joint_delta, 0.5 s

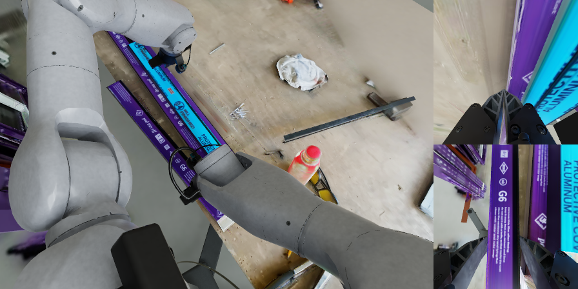R joints 7 -103 -28 -96 102 40 -7, 188 233 24, -7 34 -94, 98 18 -1, 50. L joints 137 24 -84 -72 -13 6 -44, 292 681 29, -4 44 -90, -99 -14 -3, 0. Camera 103 -13 735, 23 42 -88, 87 -49 0

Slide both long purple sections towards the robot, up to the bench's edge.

R498500499501500500496480 L413482585452516512505500
